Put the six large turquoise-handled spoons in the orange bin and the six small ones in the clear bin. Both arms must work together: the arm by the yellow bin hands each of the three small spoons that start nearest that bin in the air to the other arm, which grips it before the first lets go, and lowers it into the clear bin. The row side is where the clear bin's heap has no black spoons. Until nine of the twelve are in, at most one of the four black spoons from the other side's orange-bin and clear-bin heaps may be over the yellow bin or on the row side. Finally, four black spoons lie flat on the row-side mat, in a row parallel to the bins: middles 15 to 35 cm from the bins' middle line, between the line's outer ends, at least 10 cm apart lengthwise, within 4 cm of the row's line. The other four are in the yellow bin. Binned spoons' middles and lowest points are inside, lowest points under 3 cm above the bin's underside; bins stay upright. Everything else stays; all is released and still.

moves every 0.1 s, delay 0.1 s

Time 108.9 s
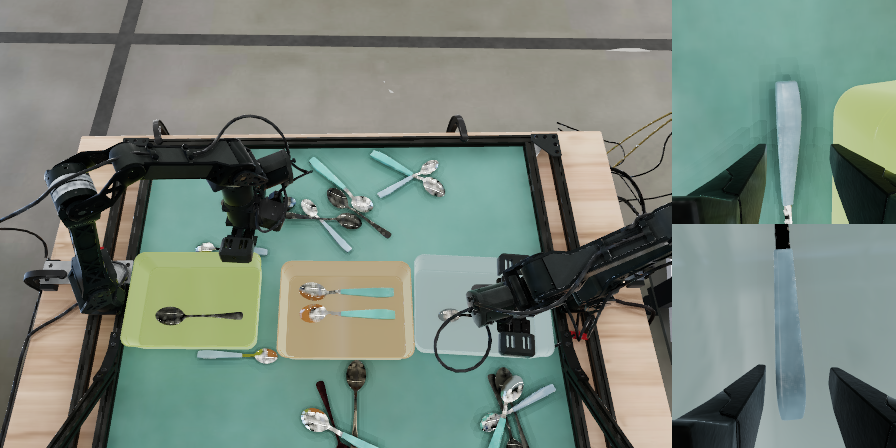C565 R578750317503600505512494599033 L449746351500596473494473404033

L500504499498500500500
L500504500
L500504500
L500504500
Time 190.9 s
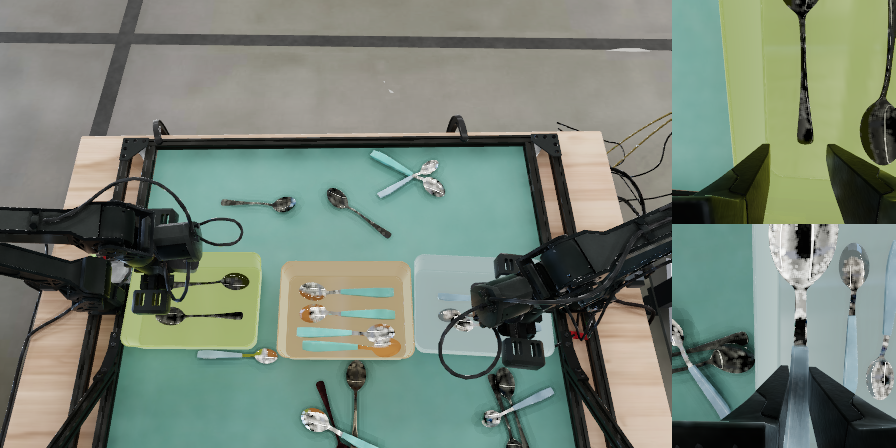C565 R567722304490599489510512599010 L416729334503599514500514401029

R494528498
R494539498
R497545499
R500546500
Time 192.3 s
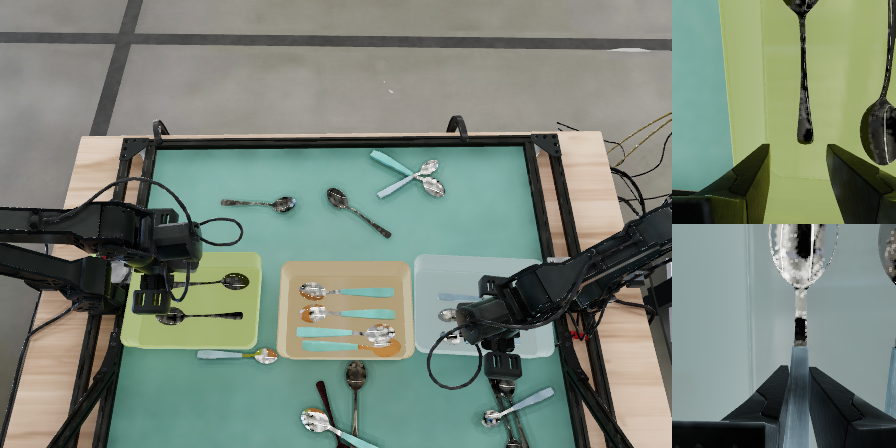C565 R567750303490599489510512599010 L416729334503599514500514401029

R500500500500500500521
R500500500500500500517
hold
hold
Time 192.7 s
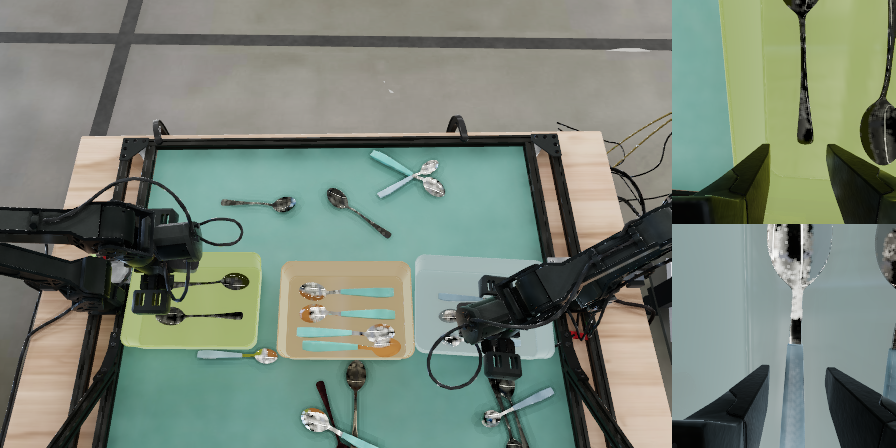C565 R567750304490599489510512599029 L416729334503599514500514401029

hold
hold
R500495500
R500490500
R500487500
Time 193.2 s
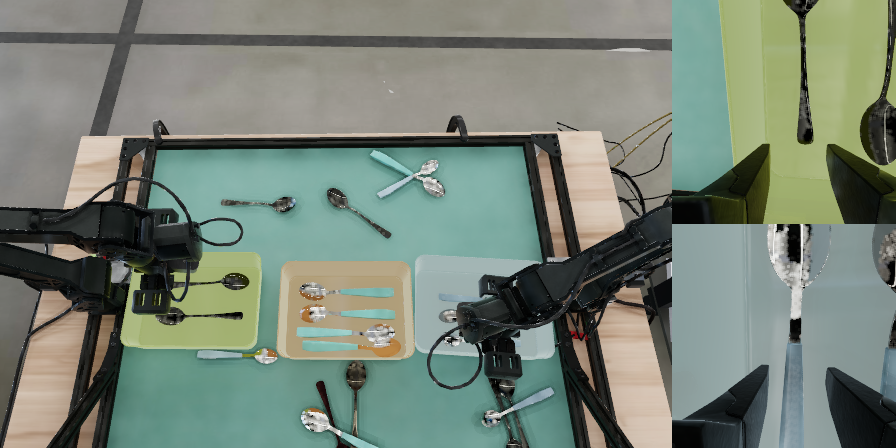C565 R567748304490599489510512599029 L416729334503599514500514401029

R500486500
R500486500
R499486500
R500487500
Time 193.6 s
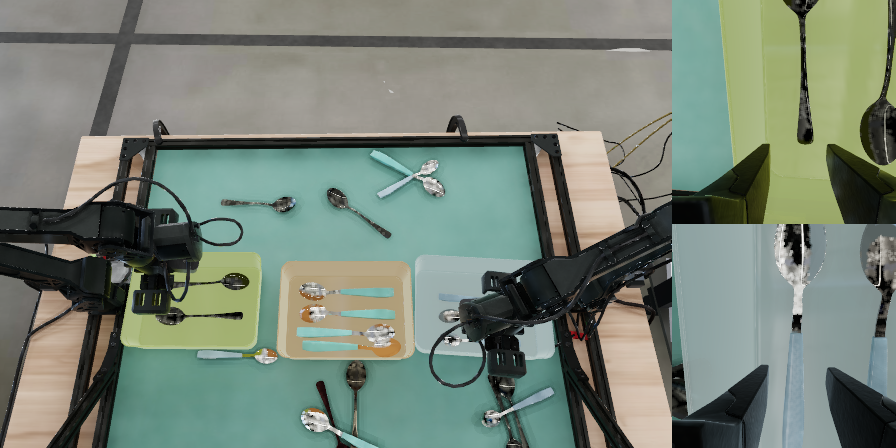C565 R567743304490599489510512599029 L416729334503599514500514401029

R500486500
R500486500
R500486500
R500492500
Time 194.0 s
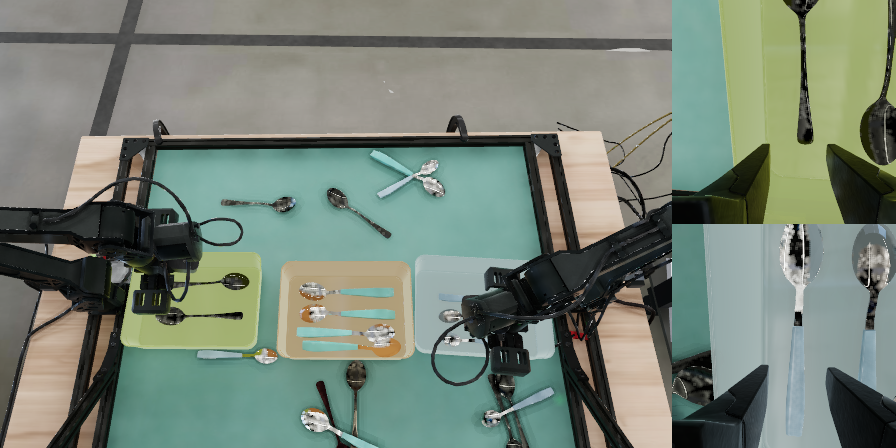C565 R567737304490599489510512599029 L416729334503599514500514401029

R499498500
hold
hold
hold
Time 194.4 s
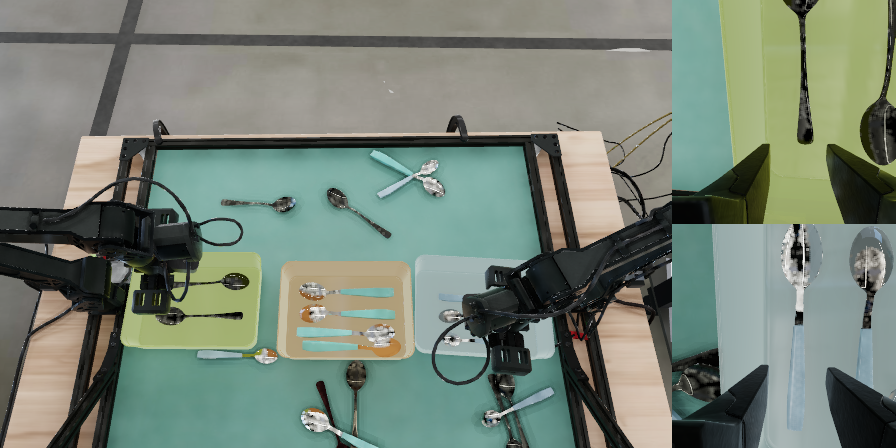C565 R567737304490599489510512599029 L416729334503599514500514401029

hold
R499498499
R494495496501501500500
R487492493501502500500
R481489489501504500500
R475486486502505500500
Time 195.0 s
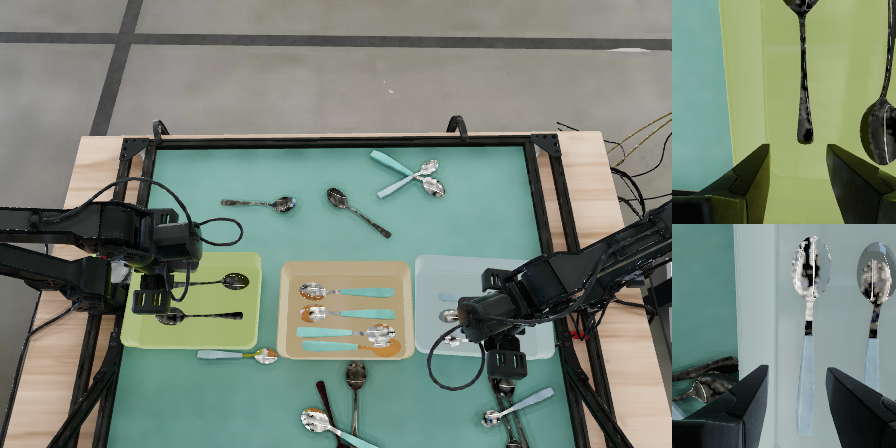C565 R562734301490599490512511599029 L416729334503599514500514401029

R470484481503506500500
R466485476503507500500
R463486472503508500500
R462490469503508500500
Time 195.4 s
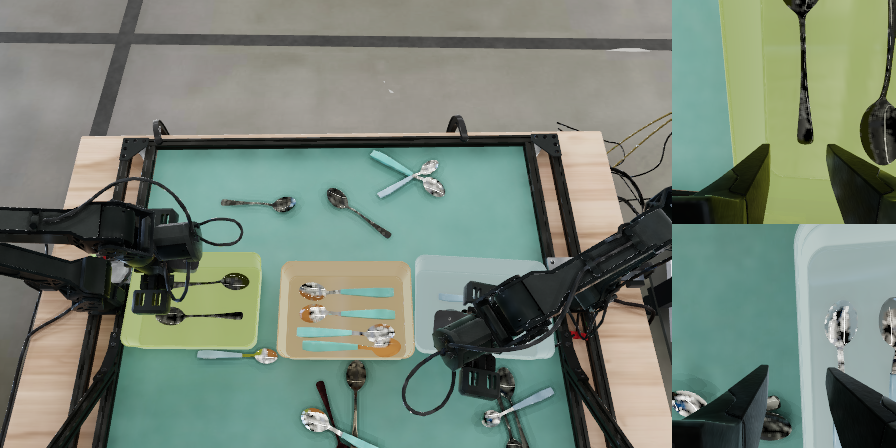C565 R549728292489599495521507598029 L416729334503599514500514401029

R461493465503508501500
R463497462503509501500
R465500460502509501500
R468504459502509502500
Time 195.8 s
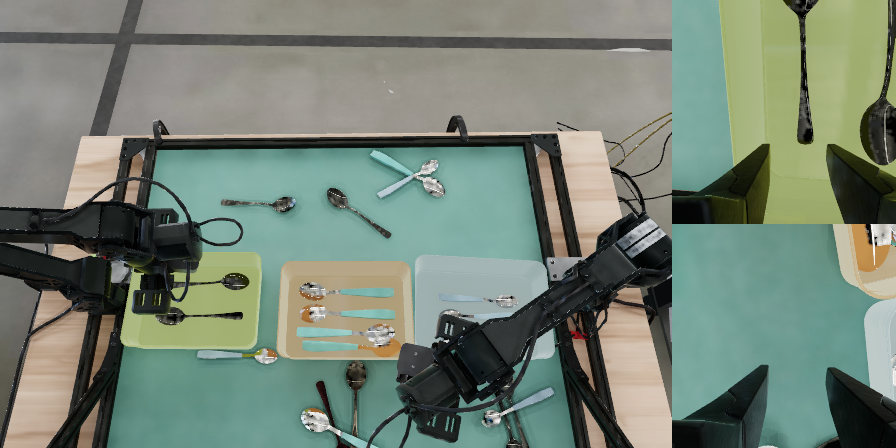C565 R534727277488599501532503595029 L416729334503599514500514401029

R471508459503508502500
R475511460503507502500
R479513463502507502500
R484514467501506503500
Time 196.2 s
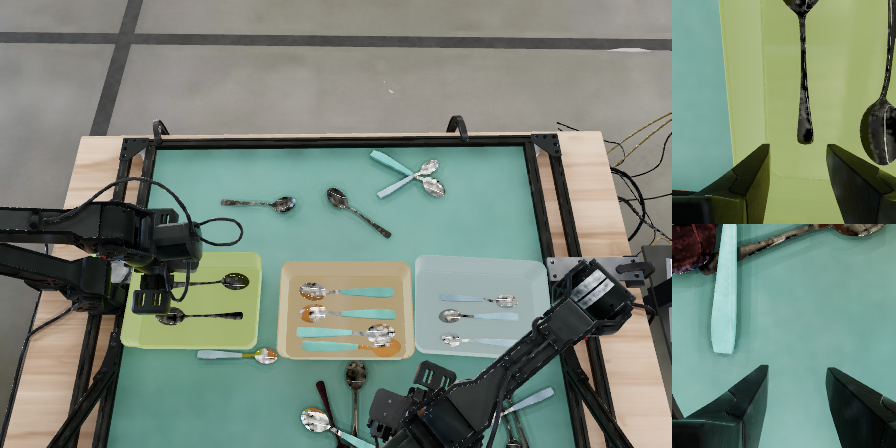C565 R523732261485599506541500591029 L416729334503599514500514401029

R488513472501506503500
R491511477501505502500
R494509483501503501500
R497506490
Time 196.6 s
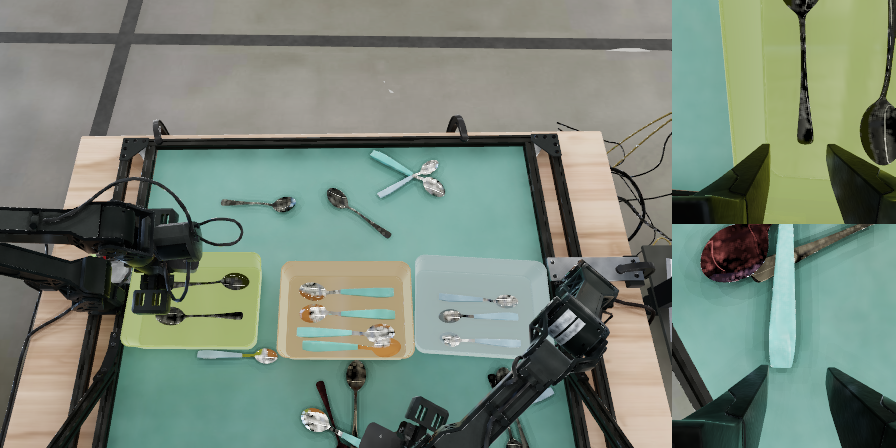C565 R519737251483598509547500588029 L416729334503599514500514401029

R498502496
hold
hold
hold
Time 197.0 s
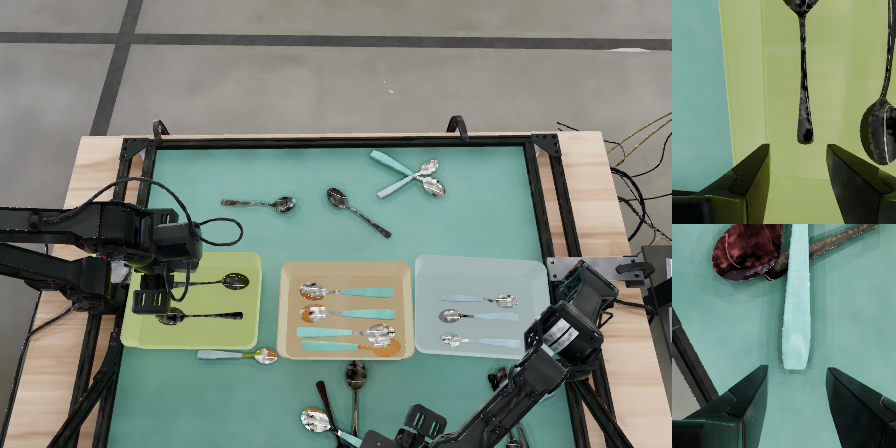C565 R519738250483598509547500588029 L416729334503599514500514401029

hold
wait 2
R499505501500501501511
R498510503501501502511
R498510503501501502507
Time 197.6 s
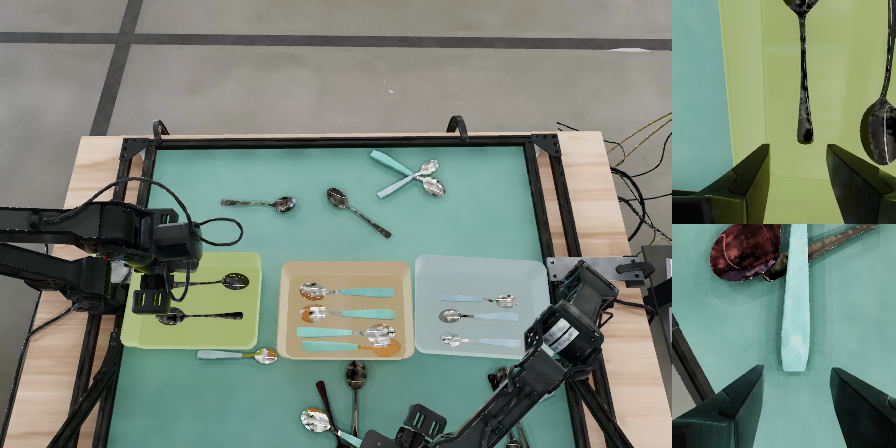C565 R519740251482598510548500588039 L416729334503599514500514401029

R497508502501501503500
R497508502501501503500
R497508502
R498507502501501502500
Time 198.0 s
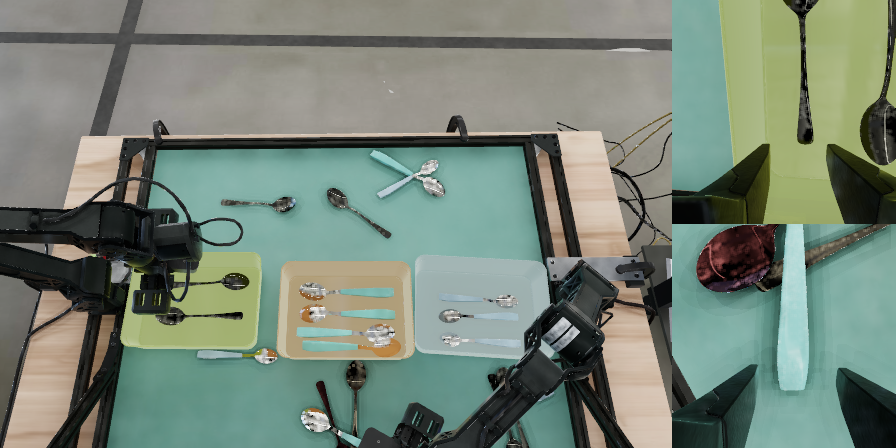C565 R518743252479597512548500587040 L416729334503599514500514401029

R498507501
R498507501501501502500
R499504500
R500504501501501502500
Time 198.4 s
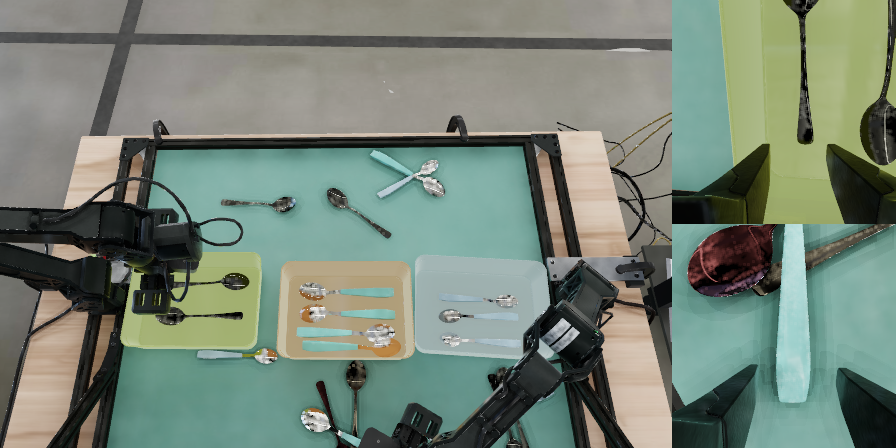C565 R517746252476596513549500587040 L416729334503599514500514401029

R500504500
R500505500501501502500
R499504500
R499503501
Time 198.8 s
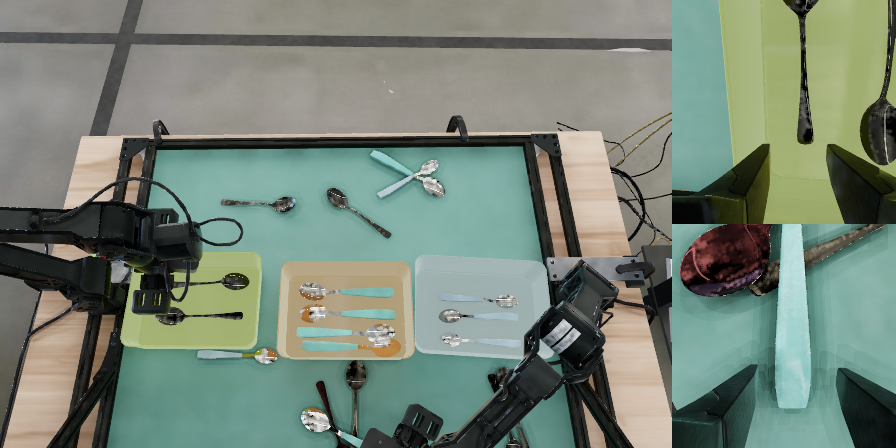C565 R517748252474596515550500586040 L416729334503599514500514401029

R499502500
R500503500
R500504500
R500505500
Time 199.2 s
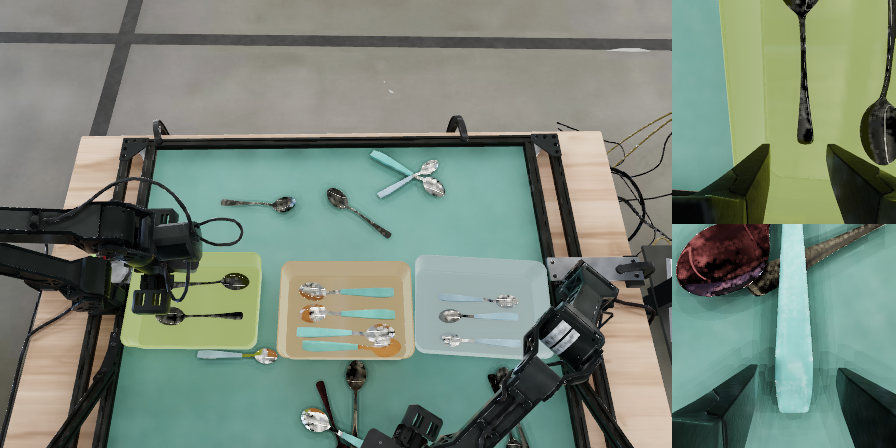C565 R517749252474596515550500586040 L416729334503599514500514401029

R500504500
R500504500
R500505500
R500505500
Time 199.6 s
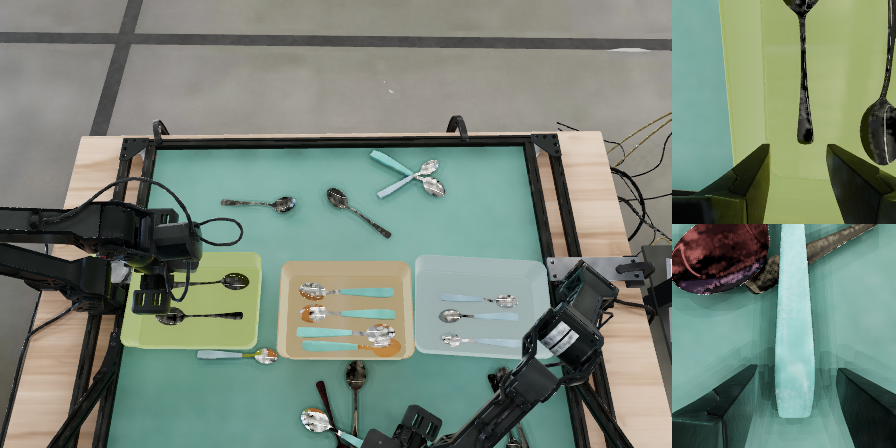C565 R517750252474596515550500586040 L416729334503599514500514401029

R500504500
R500503500
hold
hold
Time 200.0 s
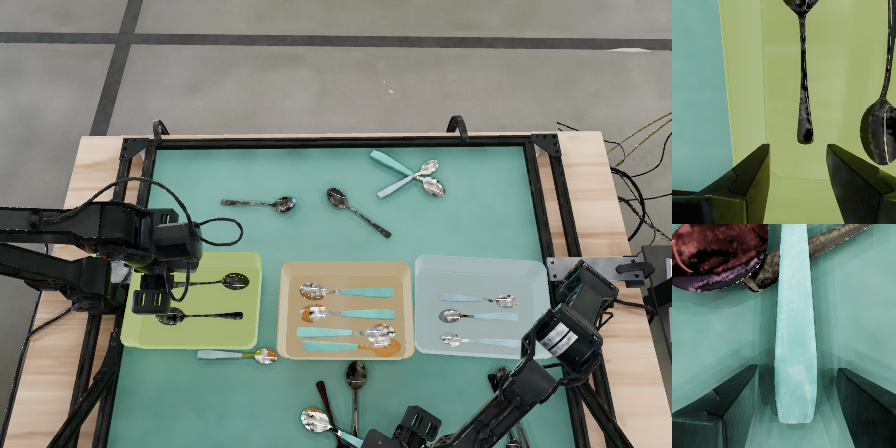C565 R517751252474596515550500586040 L416729334503599514500514401029

hold
hold
R500500500501500500460
R500500500501500500460
R500500500500500500473
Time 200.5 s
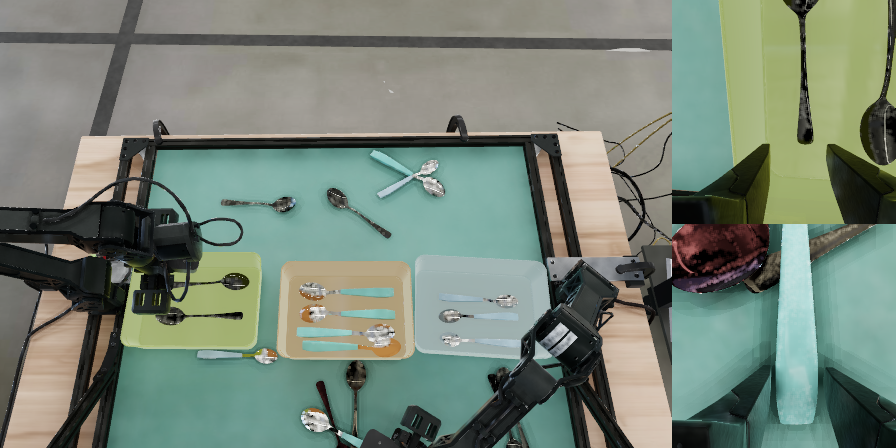C565 R517751252474595515550500587020 L416729334503599514500514401029

R500500501500500500481
R500500500500500500481
R500500500500500500481
R500494500
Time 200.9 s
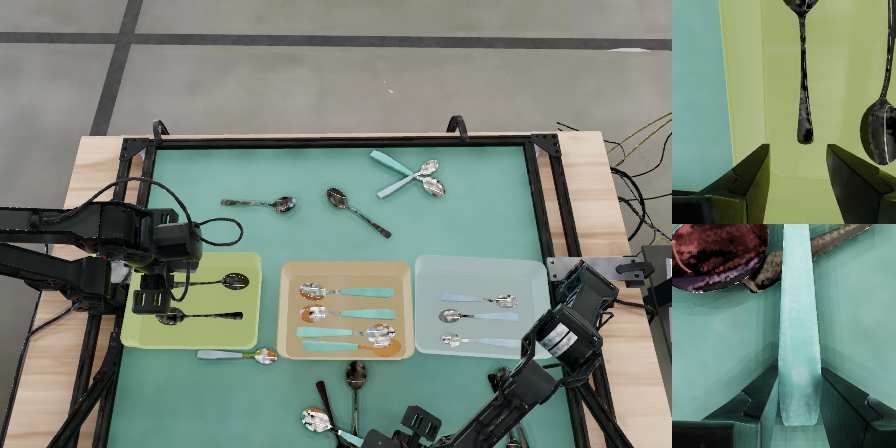C565 R517751252474595515550500587020 L416729334503599514500514401029

R500489501
R500485500
R500484499
R500485499
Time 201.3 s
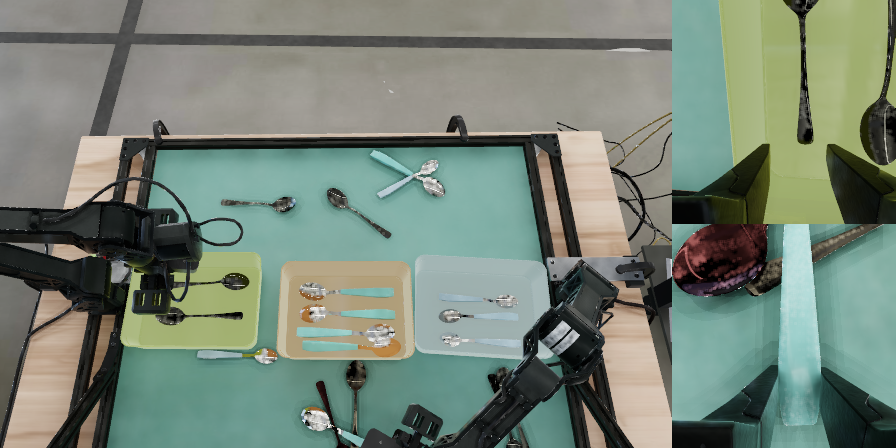C565 R517747252474595515550500586020 L416729334503599514500514401029

R500485500
R500485500502493499490
R500485500504486498490
R500484500505482498490
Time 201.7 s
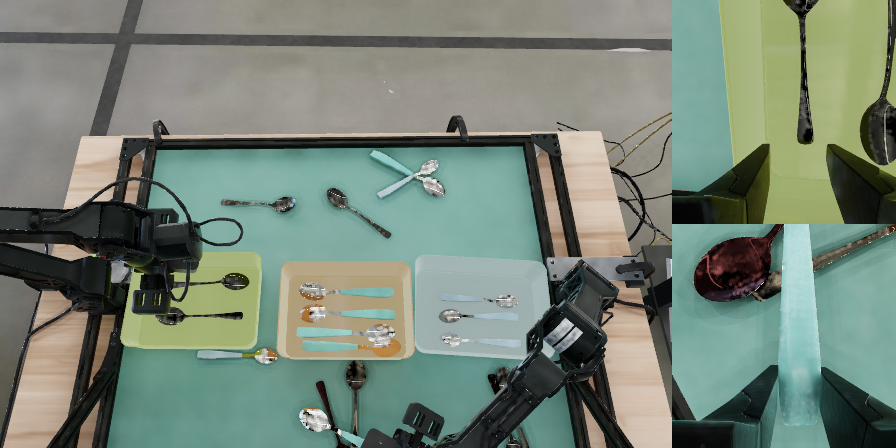C565 R517741252475595515542497591020 L416729334503599514500514401029

R501485500505482498490
R499484500505482498490
R500484500506482498490
R500490499503489499490
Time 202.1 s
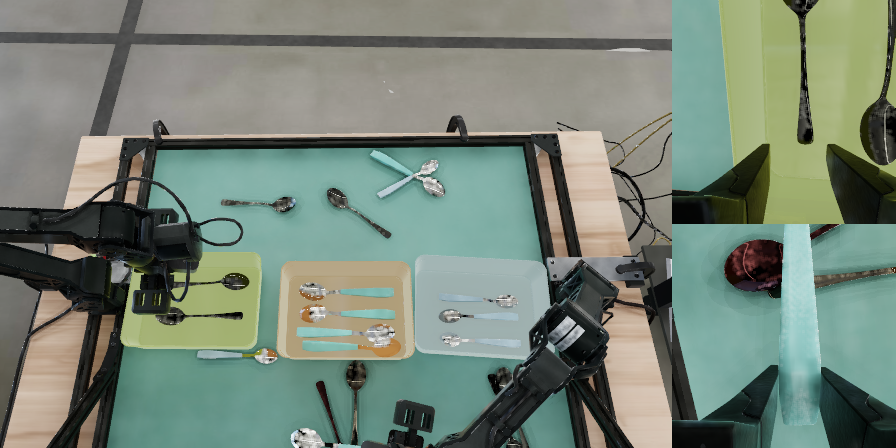C565 R517735253475596515518489598020 L416729334503599514500514401029

R500497499501497500490
hold
hold
hold
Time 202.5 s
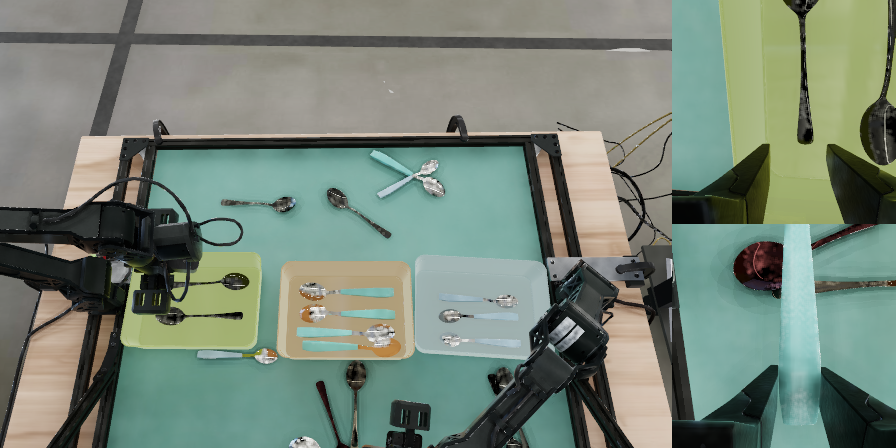C565 R517735252475595516515488598020 L416729334503599514500514401029

hold
R498499505
R492496520499499499490
R486494540498499498490
R482492558497498498490
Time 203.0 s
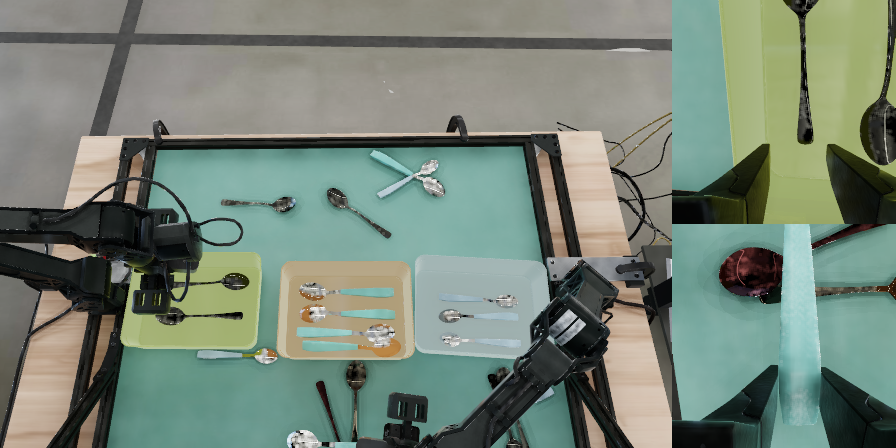C565 R514733260476596514514489598020 L416729334503599514500514401029

R484492571496497498490
R490492581496497499490
R498494585496496501490
R506496583496496502490
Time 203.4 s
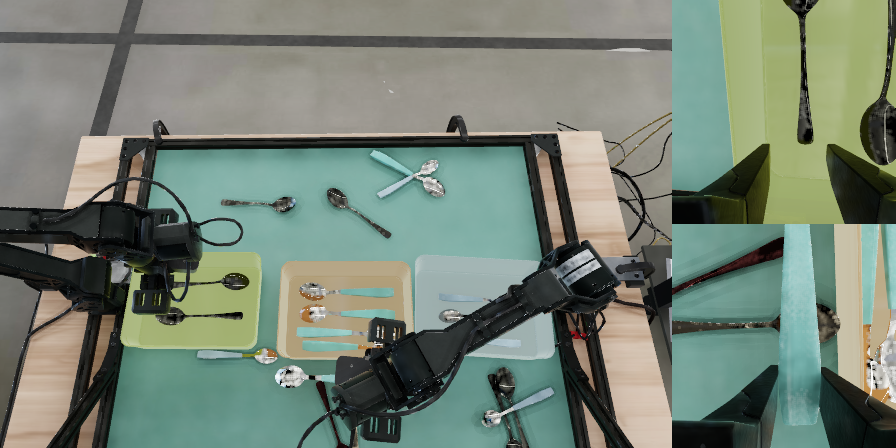C565 R510730292477597507511495599020 L416729334503599514500514401029

R514498576497496503490
R519499567498496504490
R520501554499496504490
R517502539499497504490
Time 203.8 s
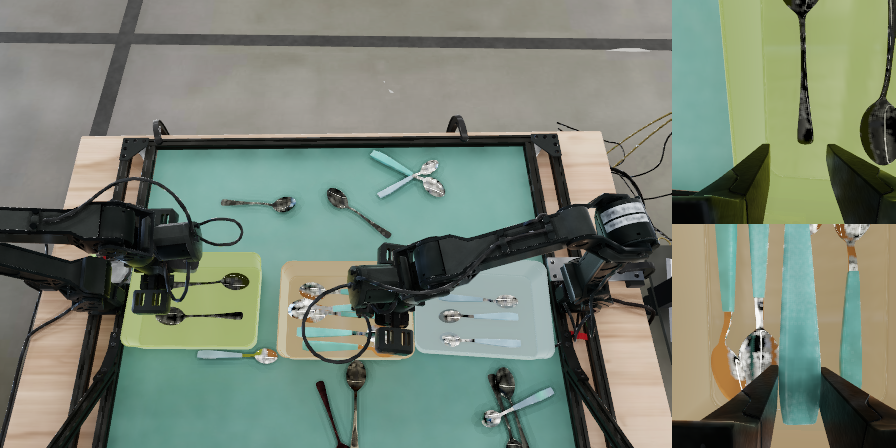C565 R517729319472596502506500600020 L416729334503599514500514401029

R512502522
R505501507
hold
hold
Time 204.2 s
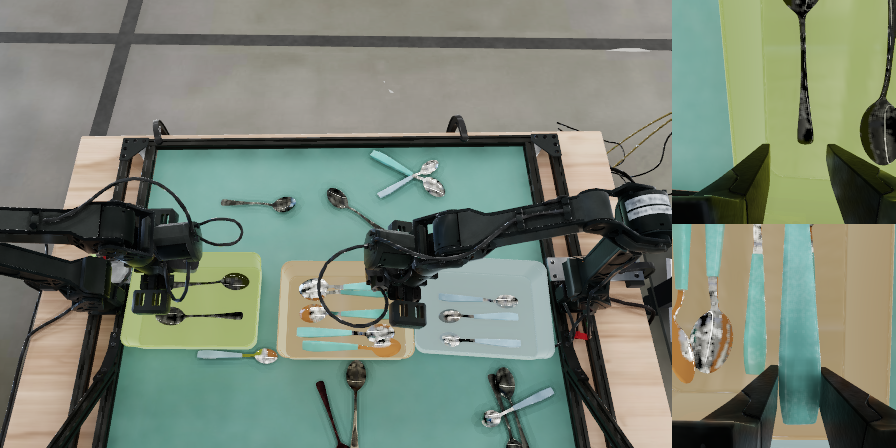C565 R520730325470596501504501600020 L416729334503599514500514401029

hold
hold
R499510500
R497533500
R499551500
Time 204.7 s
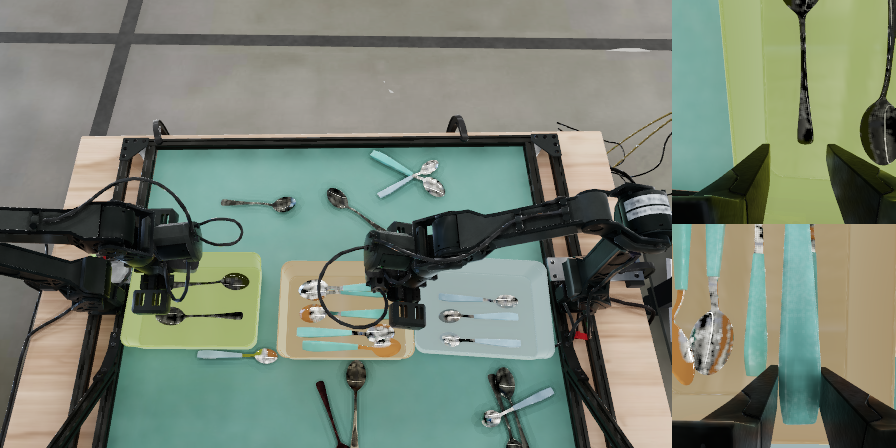C565 R520735324470595501504501600020 L416729334503599514500514401029

R501544500
R501520500
R500504500
hold
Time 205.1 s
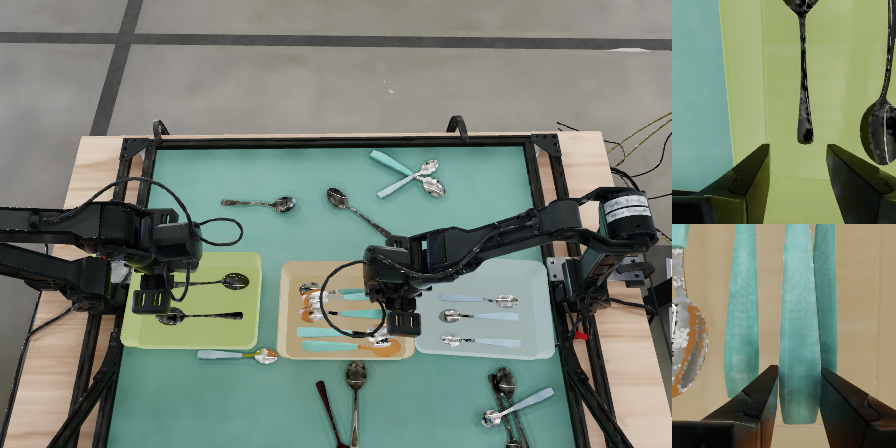C565 R520746325470596501504501600020 L416729334503599514500514401029

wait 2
R501501500500500500514
R500500500500500500512
R500500500500500500510
hold
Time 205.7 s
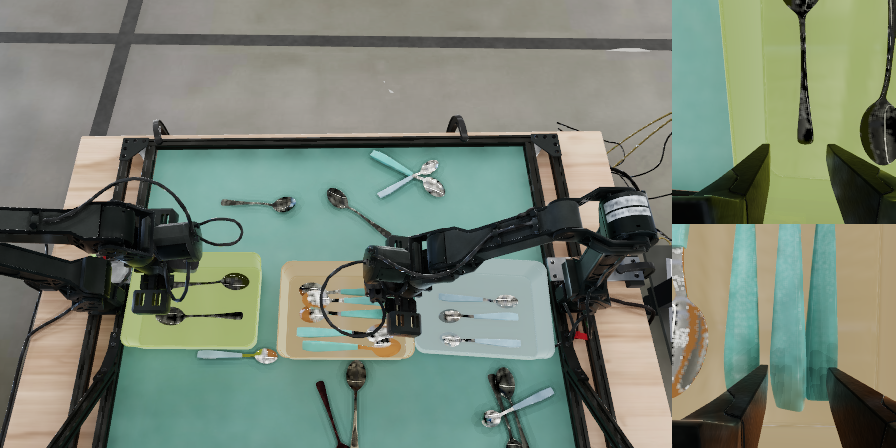C565 R520746325470595501504501600030 L416729334503599514500514401029

hold
hold
R501494500
R501488500
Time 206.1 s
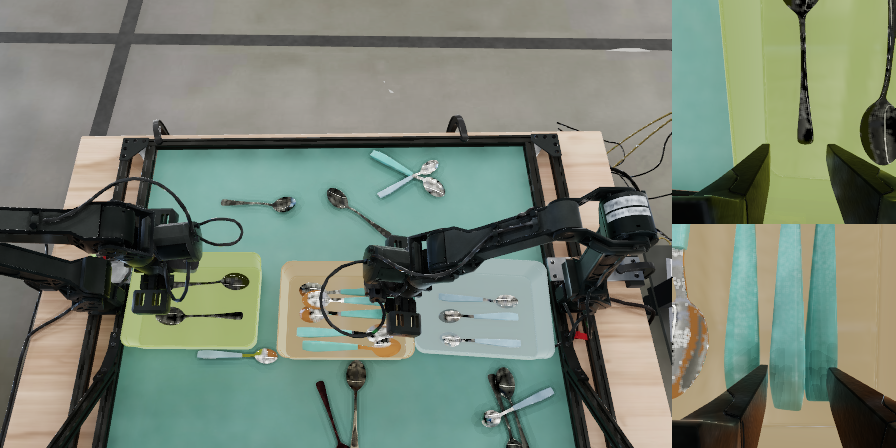C565 R520745325470595501504501600030 L416729334503599514500514401029

R500485500
R500485500
R500486500
R500486500
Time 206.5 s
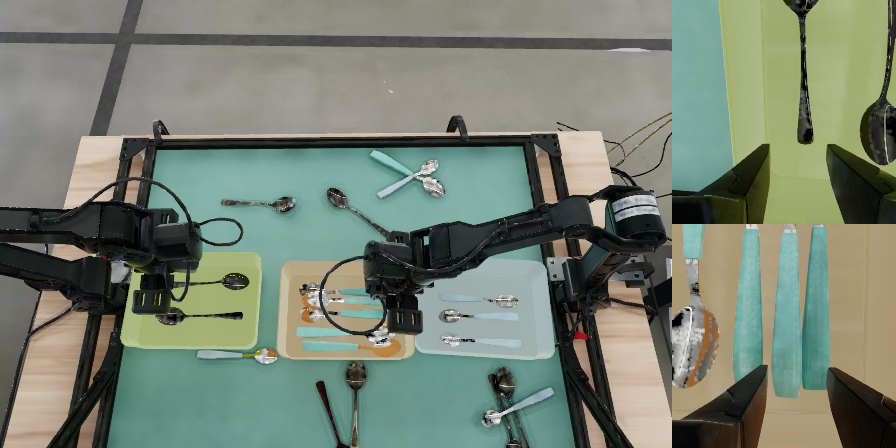C565 R520740324470595501504501600030 L416729334503599514500514401029

R500485500
R501485500
R501485500
R500485500
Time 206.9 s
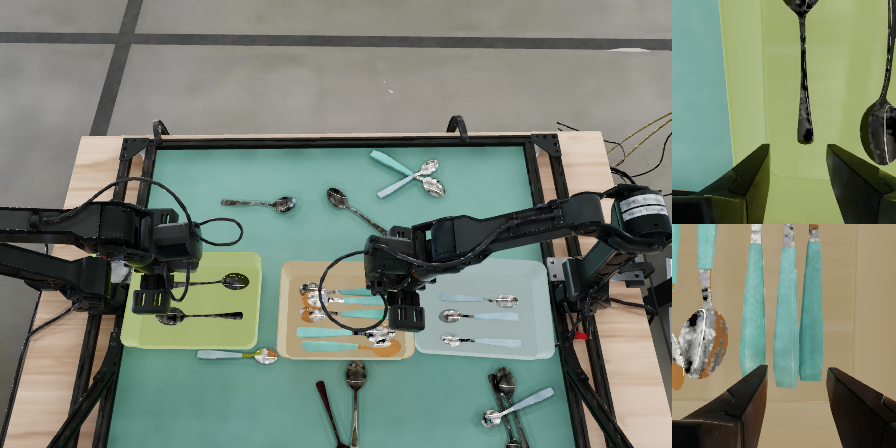C565 R520734324470595501504501600030 L416729334503599514500514401029

R500485500
R500485500
R501485500
R500486500
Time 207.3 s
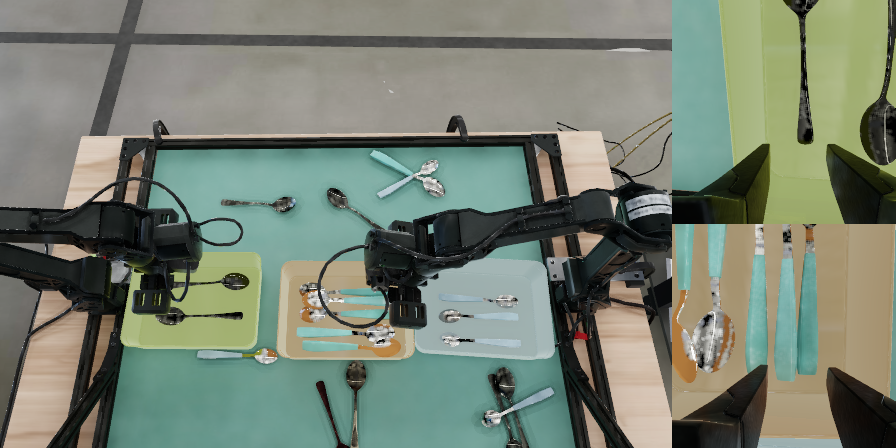C565 R520728324470595501504501600030 L416729334503599514500514401029

R500491500
R500497500
hold
hold
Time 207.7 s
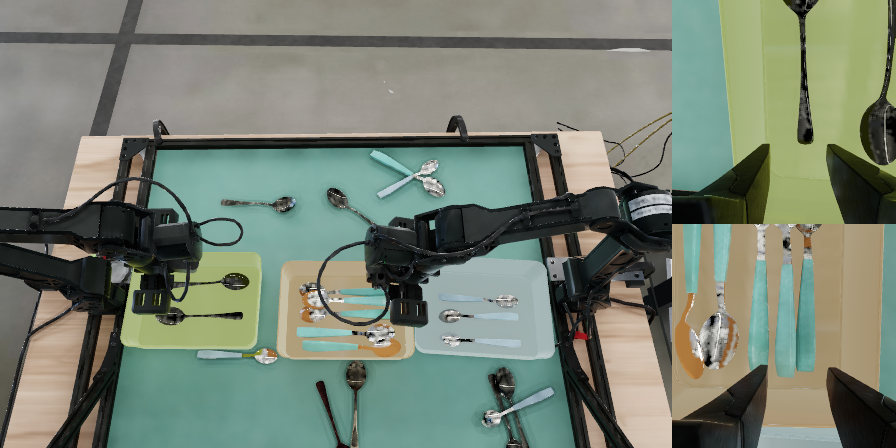C565 R520726324470596500504501600030 L416729334503599514500514401029

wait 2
R502501496500499499500
R506503484500497498500
R512505468499495497500
R520508454498493495500
R529510445497492494500
R538511440498490493500
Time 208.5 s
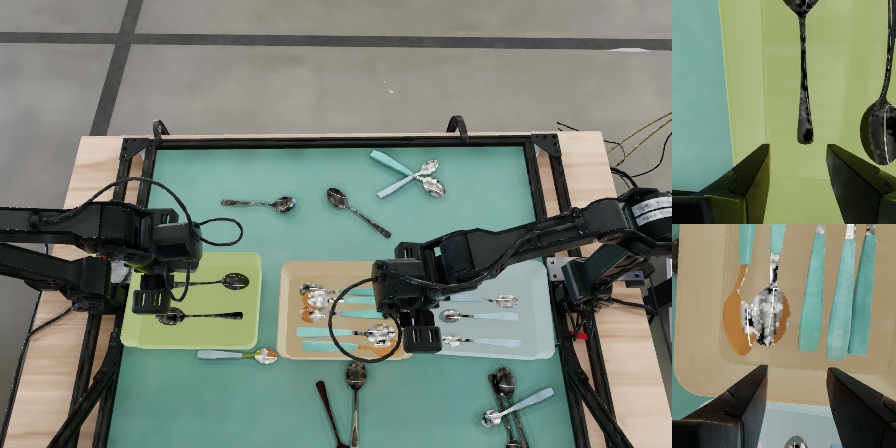C565 R528729307477597496495503600030 L416729334503599514500514401029

R547512440499489492500
R555513444500488491500
R561512450501488491500
R563511458502489492500
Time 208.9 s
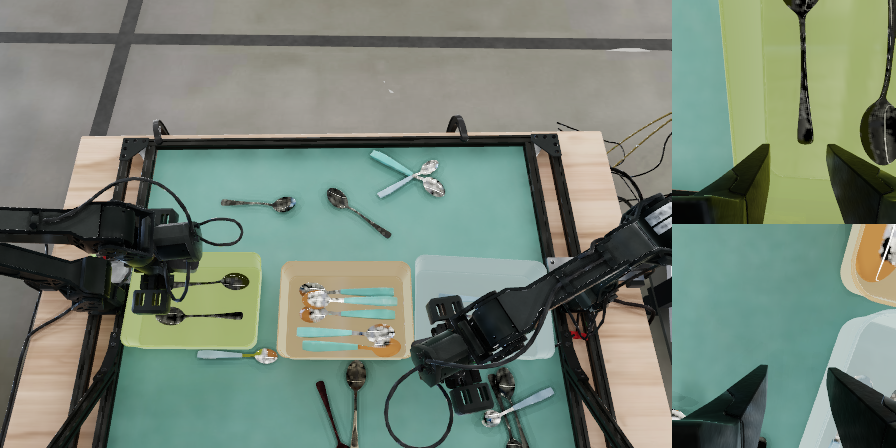C565 R549733285489599493479505598030 L416729334503599514500514401029

R562511468504489493500
R558510477504490493500
R552508486504491495500
R543507492504493496500
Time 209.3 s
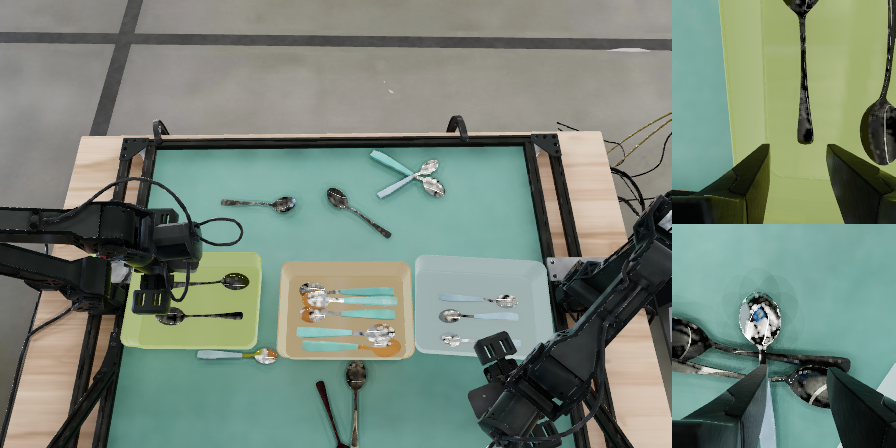C565 R572737274499600497465502594030 L416729334503599514500514401029

R532505496503495498500
R518502498502497499500
R507501499
hold
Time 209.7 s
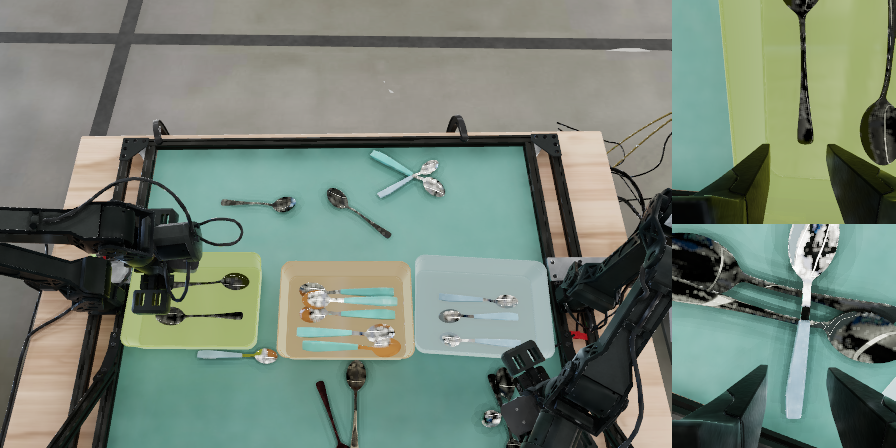C565 R581738273501600500461500592030 L416729334503599514500514401029

hold
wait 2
R499505501500501500491
R498510502500502500491
R499509502500502500494
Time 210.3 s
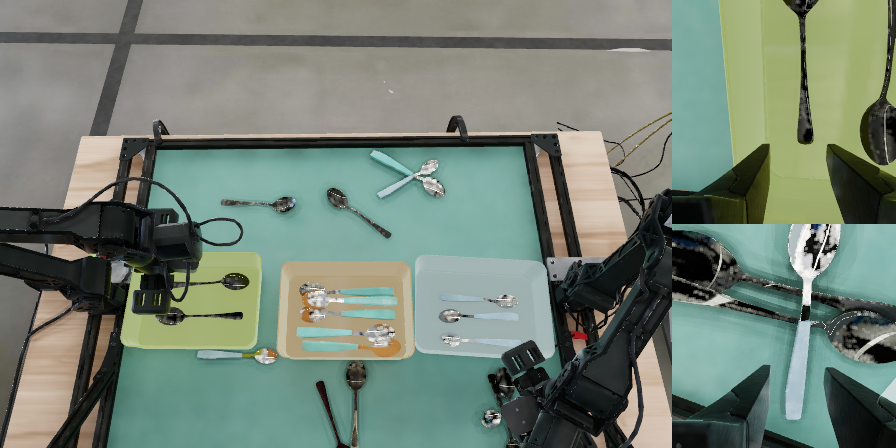C565 R580740274501600500462500592022 L416729334503599514500514401029

R499508502
R499509502500502500500
R499509502
R500508501500501500500
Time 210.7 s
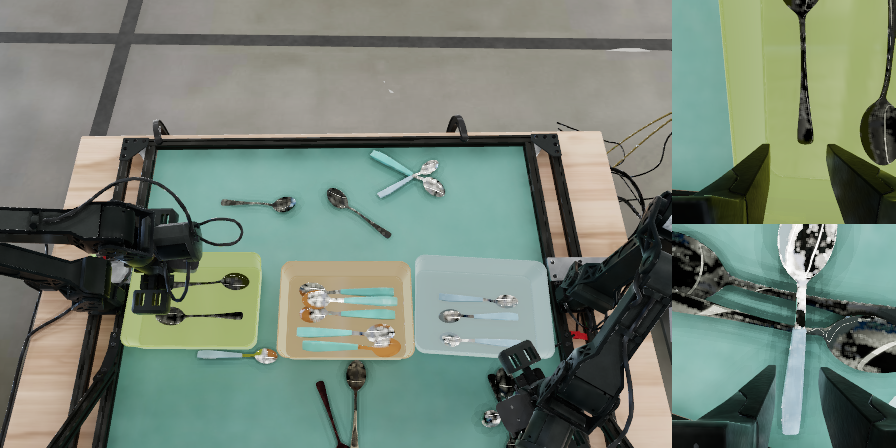C565 R580743274501600500464500593022 L416729334503599514500514401029

R500507500500502500500
R500507501
R499505501
R500504500500501500500
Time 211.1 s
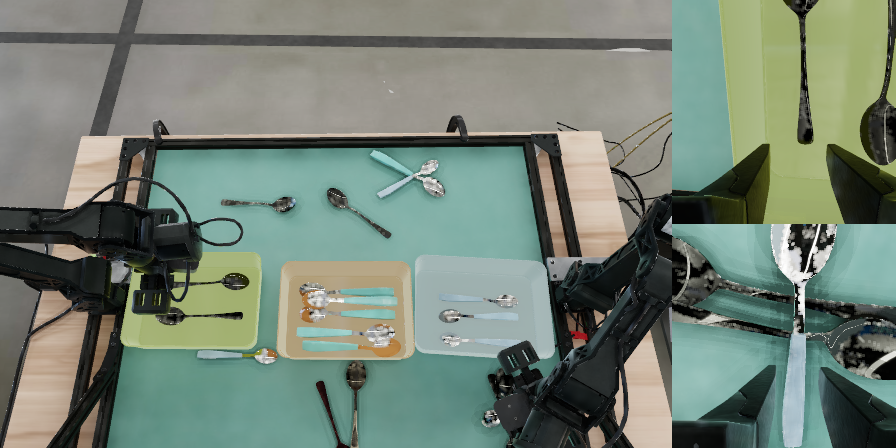C565 R580746274501600500466500594022 L416729334503599514500514401030

R500505500
R500505500500501500500
R500505501
R500503500
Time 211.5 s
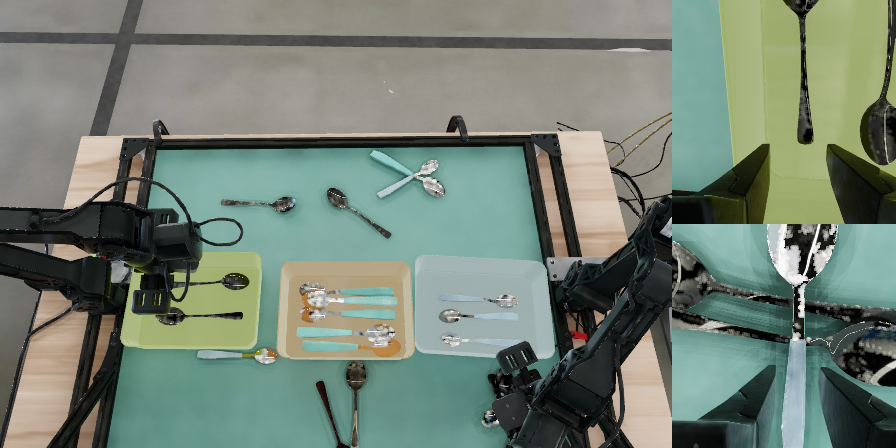C565 R580747274501600500467500594022 L416729334503599514500514401030

R500503500
R500503500
R500504500
R500504500
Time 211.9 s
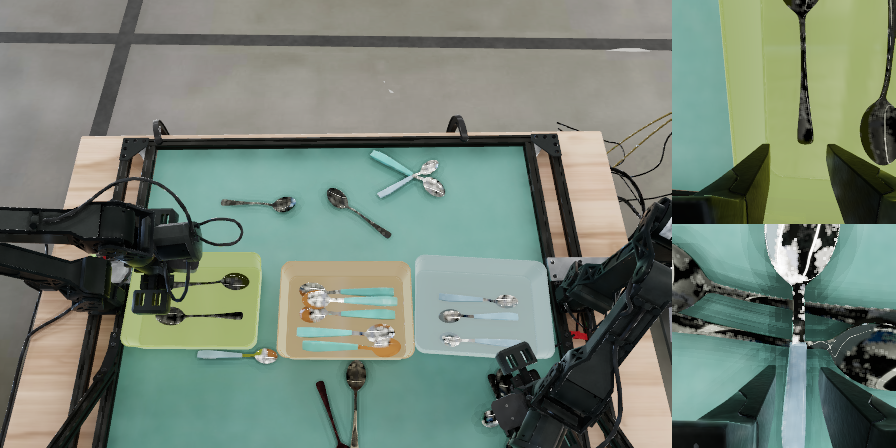C565 R580749274501600500467500594022 L416729334503599514500514401029

R500504500
R500505501
R500505500
R500504500
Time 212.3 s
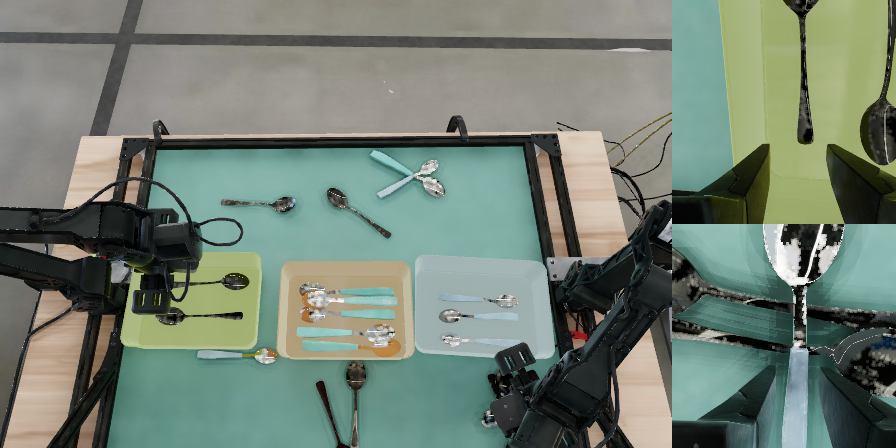C565 R580750274501600500467500594022 L416729334503599514500514401029

R500504500
R501503501
hold
hold
